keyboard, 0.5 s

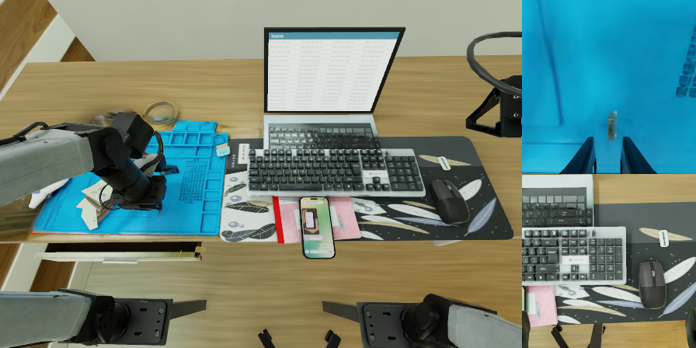R 346 260 213, 1 90 44, 100 -1 -1, 98. L -262 531 187, -1 100 -5, 100 1 1, 19. Camera 564, -1 89 45, 100 1 0

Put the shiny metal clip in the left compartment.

L> d2 f10 s3
